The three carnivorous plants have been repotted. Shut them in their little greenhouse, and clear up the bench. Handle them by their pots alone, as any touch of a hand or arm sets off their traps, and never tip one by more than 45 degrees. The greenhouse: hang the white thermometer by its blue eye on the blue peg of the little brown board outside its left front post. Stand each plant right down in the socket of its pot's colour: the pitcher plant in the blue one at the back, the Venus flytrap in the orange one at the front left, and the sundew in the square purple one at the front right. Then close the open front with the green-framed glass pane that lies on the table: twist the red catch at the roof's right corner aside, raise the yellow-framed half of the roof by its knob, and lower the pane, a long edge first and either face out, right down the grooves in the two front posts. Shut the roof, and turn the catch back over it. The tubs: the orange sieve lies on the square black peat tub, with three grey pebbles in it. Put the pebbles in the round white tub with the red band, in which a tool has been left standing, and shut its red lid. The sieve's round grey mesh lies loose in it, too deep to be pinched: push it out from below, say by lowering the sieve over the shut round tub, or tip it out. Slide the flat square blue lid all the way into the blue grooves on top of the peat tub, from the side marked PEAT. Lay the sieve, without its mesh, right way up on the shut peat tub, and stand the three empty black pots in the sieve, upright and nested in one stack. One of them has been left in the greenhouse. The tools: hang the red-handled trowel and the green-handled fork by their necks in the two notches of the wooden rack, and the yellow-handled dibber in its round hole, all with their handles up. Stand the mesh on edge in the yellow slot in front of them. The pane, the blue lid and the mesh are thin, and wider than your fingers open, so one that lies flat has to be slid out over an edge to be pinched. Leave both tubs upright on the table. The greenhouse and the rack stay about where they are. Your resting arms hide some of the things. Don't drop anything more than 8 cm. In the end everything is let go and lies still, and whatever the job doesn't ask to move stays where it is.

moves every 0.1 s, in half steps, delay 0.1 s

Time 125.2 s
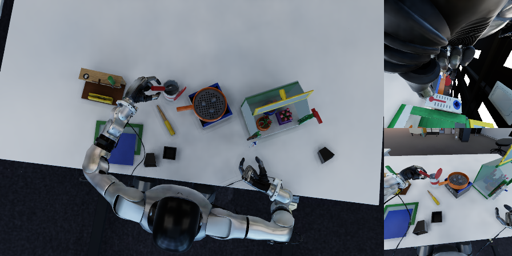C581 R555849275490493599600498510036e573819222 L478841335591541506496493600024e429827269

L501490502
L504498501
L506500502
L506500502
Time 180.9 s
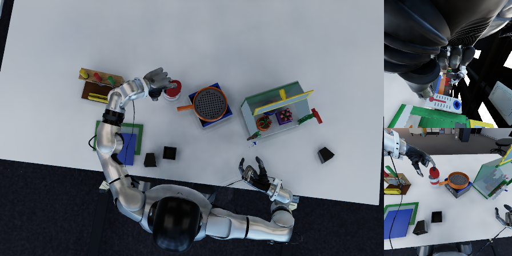C581 R555849275490493599599498510038e573819222 L481834331508599486579502561060e443807285

L470544518511486505500
L480542511509490505500
L492536506507494504500
L497520503
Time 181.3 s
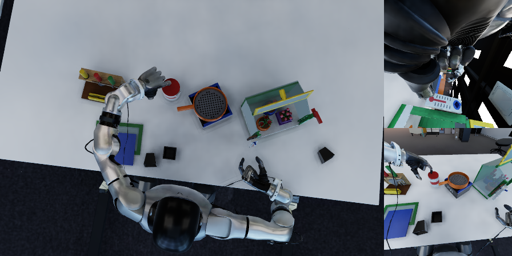C581 R555849275490493599599498510038e573819222 L477841334507599492575500566060e440810283

L498510501
L496506501
L496506499
L496506499
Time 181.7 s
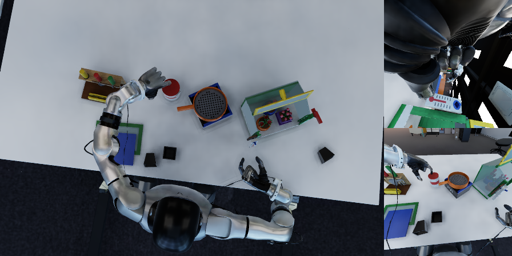C581 R555849275490493599599498510038e573819222 L477842334506600494575499567060e440811283

L496506499
L496504499
L496504499
L496504499
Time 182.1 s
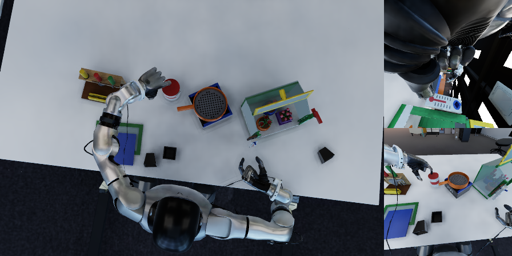C581 R555849275490493599599498510038e573819222 L477842334507600494574499567060e440811283

L496504499
L496504499
L496504499
L498504499
L502482494
L507462492498502499500
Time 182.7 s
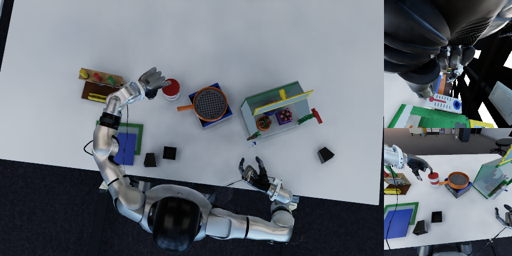C581 R555849275490493599599498510038e573819222 L477842334506600494574499567060e439811283

L509450463492512483500
L517442442489524466500
L522428409481532444500
L532416391472534431500
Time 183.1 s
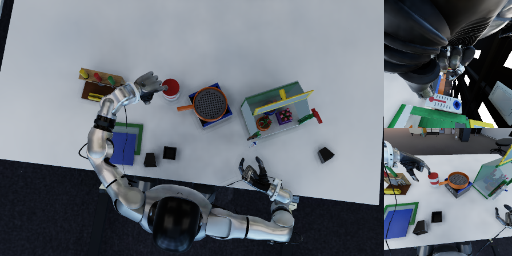C581 R555849275490493599599498510038e573819222 L475838327512598485577500563060e435810280

L539408386462524424500
L544402392456514421500
L551408404451498425494
L556412416448484429494
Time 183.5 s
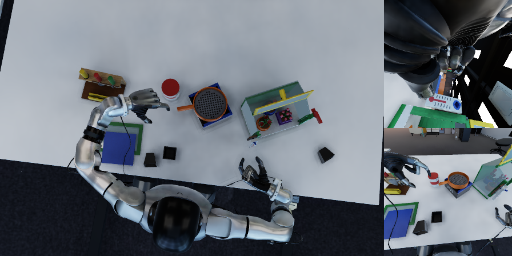C581 R555849275490493599599498510038e573819222 L479827308546579459579484559060e426811271

L560422436446470441493
L563432448446462449495
L566450467450454463494
L564466481452448473500
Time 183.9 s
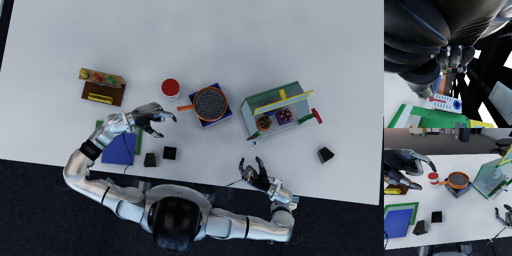C581 R555849275490493599599498510038e573819222 L488816298575544451560484578053e419807263

L563486499459446490494
L557500512462446501500
L550518527472446519500
L543536538475446530500
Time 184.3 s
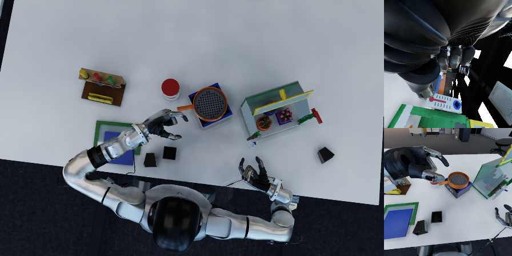C581 R555849275490493599599498510038e573819222 L499813298591529469532501595046e422805266

L531558553483448551500
L519570564489448566500
L501574575499454577500
L491570574504464580500
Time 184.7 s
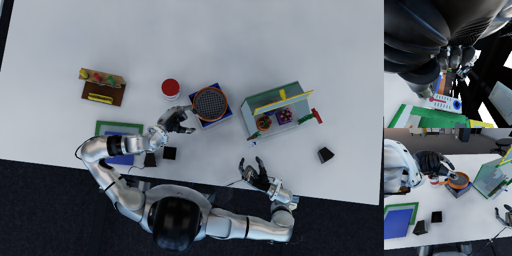C581 R555849275490493599599498510038e573819222 L507821305584553490503514599046e435803279

L477562570509472576500
L478548560510482567500
L474536553511486555500
L480522546514490546500
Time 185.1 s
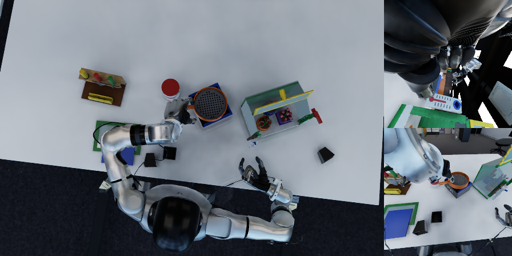C581 R555849275490493599599498510038e573819222 L506832314554584500486509599046e450798286

L486512535511494532500
L490504528510496524500e528474498
L496496520509498511500e516476496
L502494513508498502500
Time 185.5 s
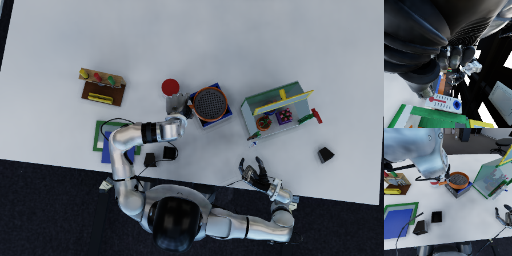C581 R555849275490493599599498510038e573819222 L503836319536593504482502598046e456796287

L505496506
L507490506
L507488506
L507488506505500497500
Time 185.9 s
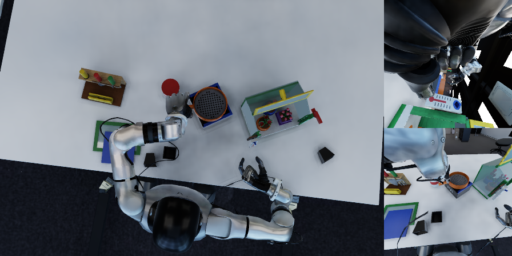C581 R555849275490493599599498510038e573819222 L503837319534594505482502598046e457795287

L507490506
L505492504
L503494503
L502496501
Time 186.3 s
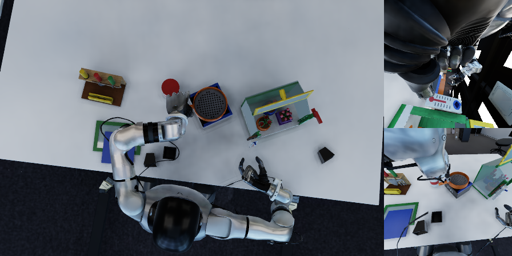C581 R555849275490493599599498510038e573819222 L503836320535593506482500598046e457795287

hold
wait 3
L502516501
L504530501
L503542503
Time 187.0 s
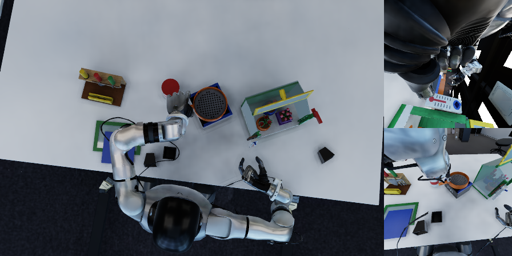C581 R555849275490493599599498510038e573819222 L504836320536593507482500598046e457795287

L501544504
L501540502
L501534502
L499522502
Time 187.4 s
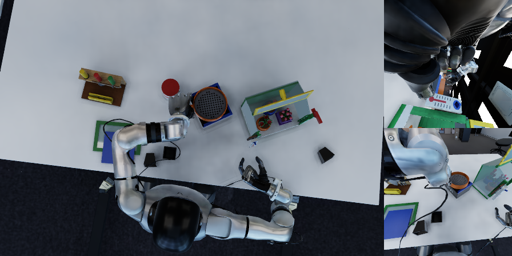C581 R555849275490493599599498510038e573819222 L505843320536593506482500598046e458799288

L498510501
L496506501499500502460
L496506499499500502460
L496506499499500502485
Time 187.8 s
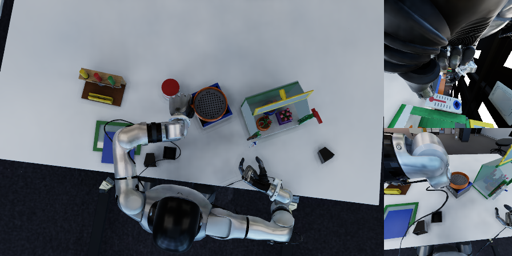C581 R555849275490493599599498510038e573819222 L505845320536593507482499598015e459801288

L496506499499500502490
L496504499499500502490
L496504499499500502490
L496504499
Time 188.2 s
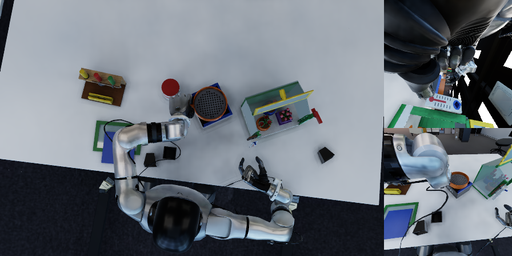C581 R555849275490493599599498510038e573819222 L505845321536593508482499598014e458800288

L498504499
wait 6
L499480498
L499458498
L484450504498496499490
L476448512502494494490
L438454528502486494490
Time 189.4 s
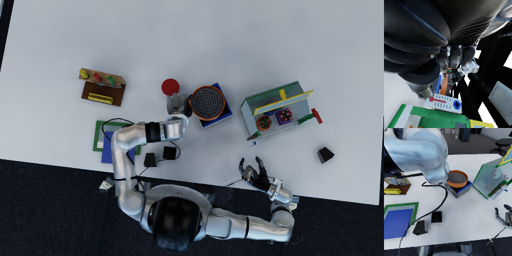C581 R555849275490493599599497510038e573819222 L502840321533594507480500598014e457797287

L413456535501482496490
L403466540503480497490e436468475
L405480539504482499490e443476473
L426492533505488497490
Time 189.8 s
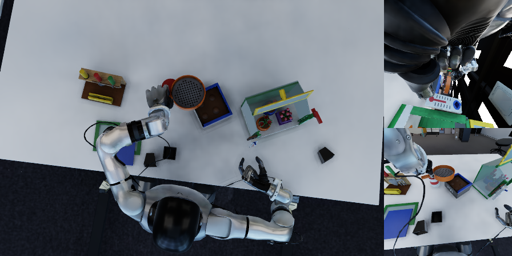C581 R555849275490493599599497510038e573819222 L485835327532594510467501594014e447793284

L439498530507492496490
L460498524507496496490
L474496519507500496490
L492492512507502496490
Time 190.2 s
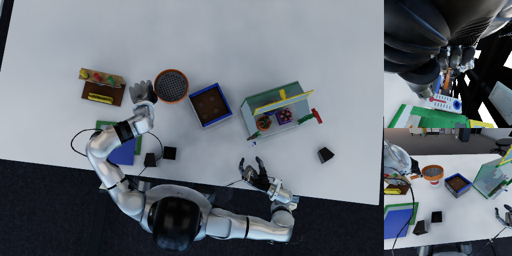C581 R555849275490493599599497510038e573819222 L473837331531594512461501592014e440792281

L499488510507502498490
L508488507505504497490
L508486507505502497490
L510484507506502495490
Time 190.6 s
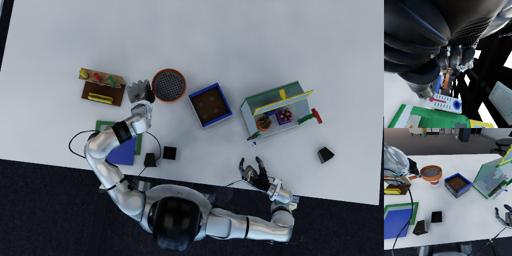C581 R555849275490493599599497510038e573819222 L471838331531594513461501592014e439793280

L508484507506502495490
L508486507506502495490
L505490506
L501494502
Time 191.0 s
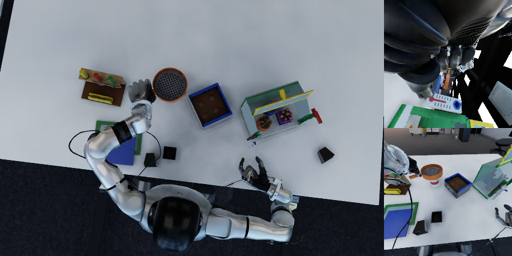C581 R555849275490493599599497510038e573819222 L472837332533593514462500592014e439792280

L501496502
hold
hold
hold
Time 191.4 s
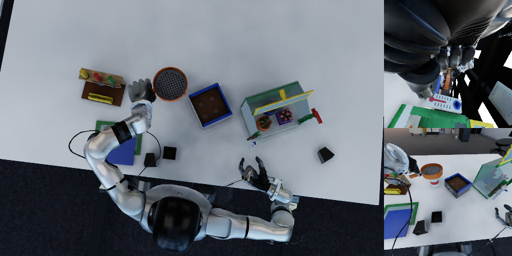C581 R555849275490493599599497510038e573819222 L472836332533593515462499592014e439792280

L500514500
L502528501
L502538501
L504540501
L504542501
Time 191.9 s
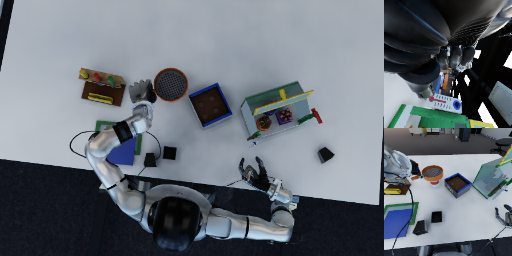C581 R555849275490493599599497510038e573819222 L473840332533593515462499593014e439795281

L502544501
L498554499
L496562499
L496566499
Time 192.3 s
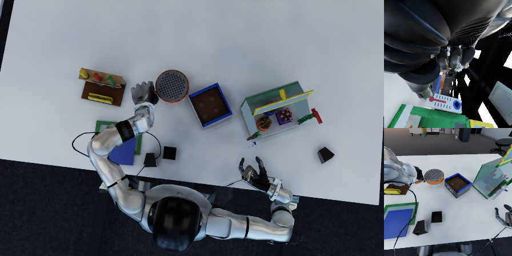C581 R555849275490493599599497510038e573819222 L473848333534593515462499593014e440799282

L496566501
L496554501
L496542501
L496524499
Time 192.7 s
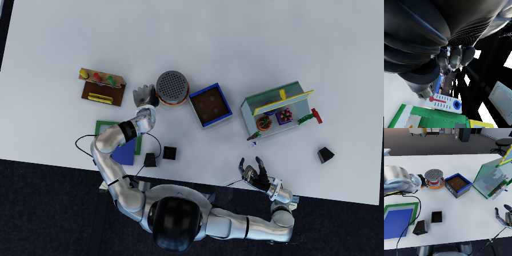C581 R555849275490493599599497510038e573819222 L474858333534593515462499592014e441805283

L497514497
L495508494499500502524
L495508494498500501524
L496510493498500501515
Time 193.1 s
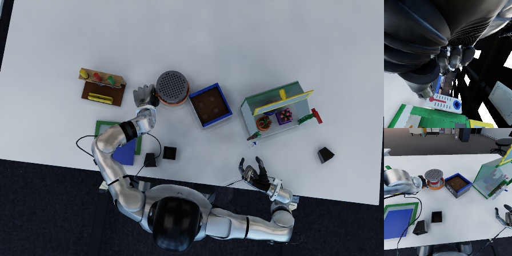C581 R555849275490493599599497510038e573819222 L474859333534593517462497592021e441807284

L496510493
L498508493
L499504496
L499504498
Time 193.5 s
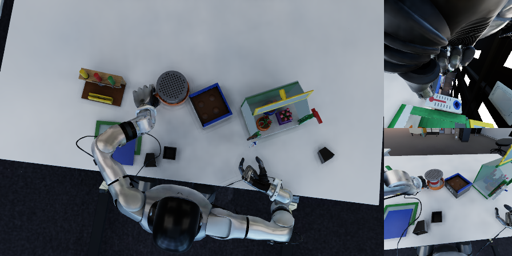C581 R555849275490493599599497510038e573819222 L473860333534593516462498592028e441807283

L499502498
hold
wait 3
L496482499
L492462498
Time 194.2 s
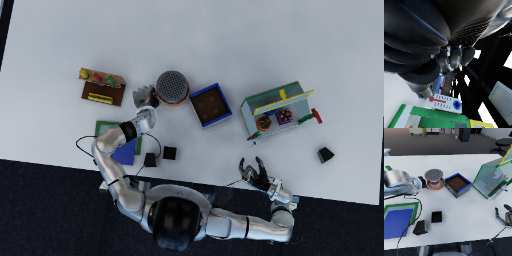C581 R555849275490493599599497510038e573819222 L473860333533593516462498592028e440806283

L492450493
L492450491501504498500
L490450483511526497500
L488448476524546497500
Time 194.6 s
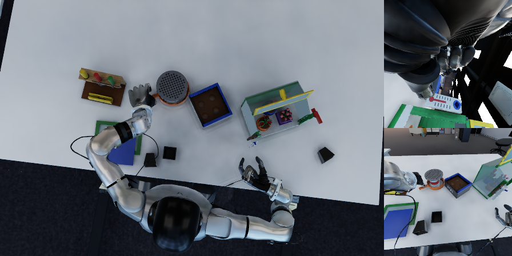C581 R555849275490493599599497510038e573819222 L470852332534593516462497593028e436801280

L497450468531568501500
L513454464530580505500
L519462464526584512500
L523468465525586516500
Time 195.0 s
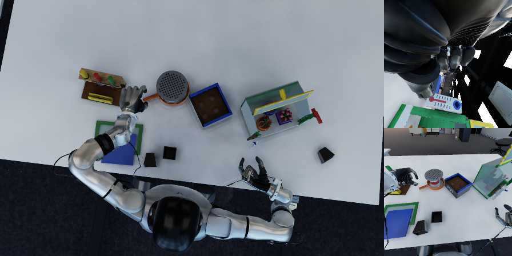C581 R555849275490493599599497510038e573819222 L466843327539590520496481598028e426796270

L527476464521588521500
L519478470519584526500
L521486471516582532500
L520488475515578534500
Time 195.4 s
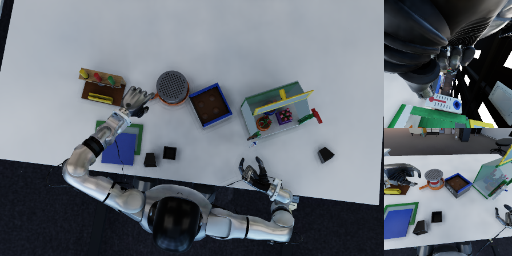C581 R555849275490493599599497510038e573819222 L470837322537592512546471584028e423794266

L521492477516576538500
L521492479515572540500
L520492481516570544500
L520496483516568546500
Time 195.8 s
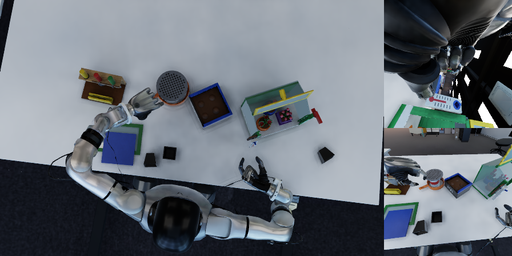C581 R555849275490493599599497510038e573819222 L474836317519598508584480550028e426793270

L517498486517566549500e537498538
L516500488517562551500e543498538
L517498490520560554500
L521498494522560554500
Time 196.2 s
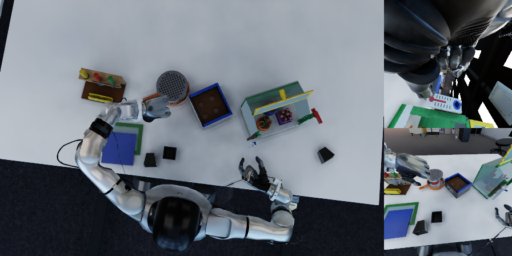C581 R555849275490493599599497510038e573819222 L478837314494599515599505510028e434792276

L518502497524556555500
L518504497524556555500
L515506500527552558500
L513506504531550557500
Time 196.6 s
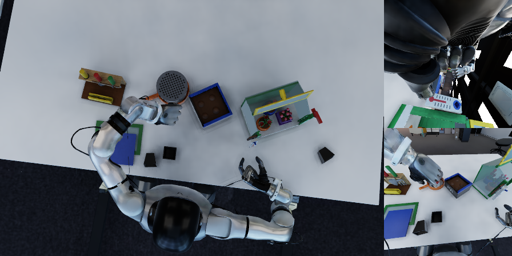C581 R555849275490493599599497510038e573819222 L482837313471589536590538478029e444789281

L515508504533550558500
L515510504535550558500
L514512510537550559500
L513510512540548555500
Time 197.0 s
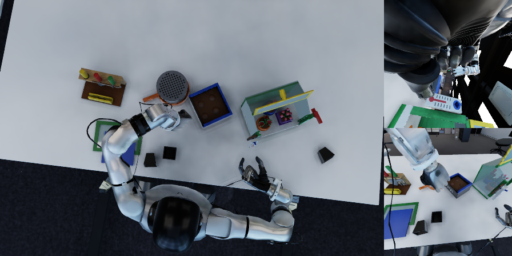C581 R555849275490493599599497510038e573819222 L486839313461567563561570464029e454787284

L509508519545546553500
L509508519546546551500
L507510519543542544500
L506506521541536537500
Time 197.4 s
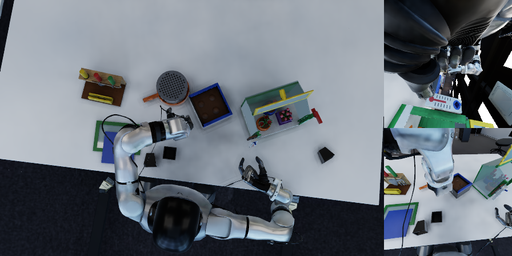C581 R555849275490493599599497510038e573819222 L488841315466536587526592471029e463788285

L505504520538528528500
L503506518531524524500
L500504515523518515500
L499502510518514511500
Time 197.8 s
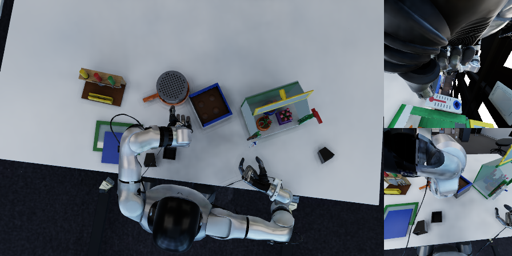C581 R555849275490493599599497510038e573819222 L489842318479513597507599488029e467790285

L498502508510508507500
L499502504507504504500
hold
hold
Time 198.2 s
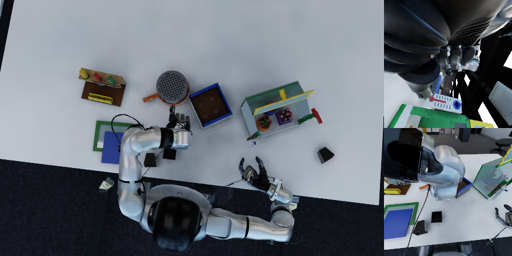C581 R555849275490493599599497510038e573819222 L489842319483507598503600494029e467791285

hold
hold
hold
hold
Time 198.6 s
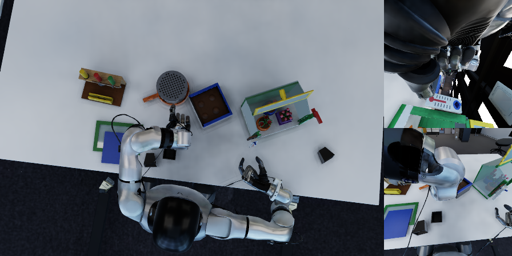C581 R555849275490493599599497510038e573819222 L489842319484506598503600494029e467791285

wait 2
L498502514
L494502527
L493502540
L492500541
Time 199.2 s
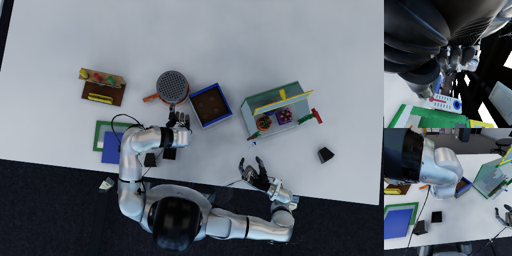C581 R555849275490493599599497510038e573819222 L489843321484507598502600493029e467791286

L493500540
L494500534
L496498522
L499496512
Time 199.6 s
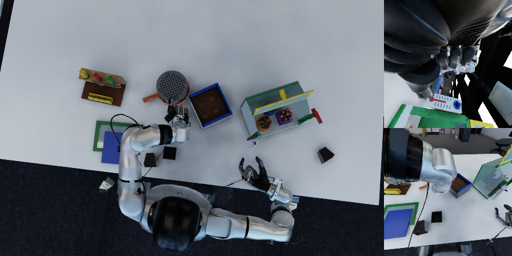C581 R555849275490493599599497510038e573819222 L488844327484507598503600493029e466792286

L500496506502498501469
L501496504502498501469
L499496504500500500492
hold
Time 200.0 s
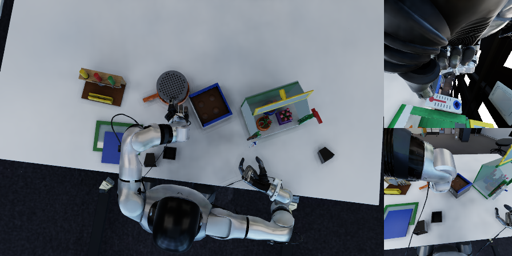C581 R555849275490493599599497510038e573819222 L488844328483507598502600494004e467792286

hold
hold
hold
hold
hold
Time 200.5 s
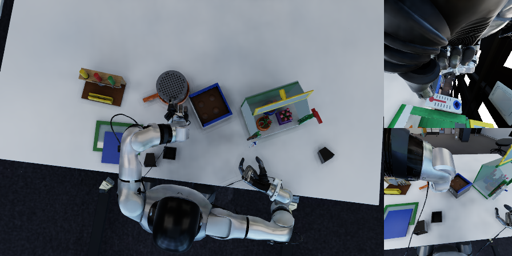C581 R555849275490493599599497510038e573819222 L488844328483507598502600493004e466792286

hold
L500476500
L500454500
L496454499500488494499
L491470495498476485499
